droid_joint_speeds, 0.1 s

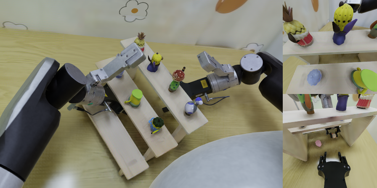R joints 35 36 -49 -61 23 -11 70, 413 -85 34, -8 87 -48, 100 9 1, 51. L joints -13 27 30 -97 3 38 -48, 413 41 33, 30 -65 -70, -91 -42 0, 26. Camera 4 202 701, 52 -26 -81, -15 -96 22

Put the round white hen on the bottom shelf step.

[0.00, 0.00, 0.00, 0.00, 0.00, 0.00, 0.00, 0.26, 0.01, 0.04, -0.03, -0.03, -0.01, 0.00, -0.02, 1.00]
